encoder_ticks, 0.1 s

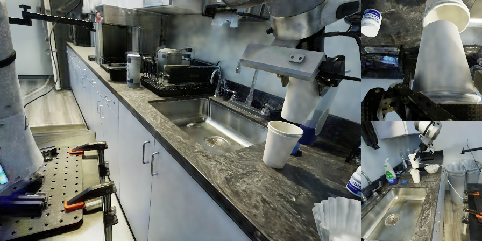R joints 18 11 -37 -123 75 155 -93, 646 -194 233, 67 14 -73, -20 98 0, 83. Camera 175 -487 319, 42 81 -40, 90 -42 11
2253,2172,1625,648,2899,3809,986,83

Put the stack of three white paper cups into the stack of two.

2262,2185,1637,648,2919,3835,999,82
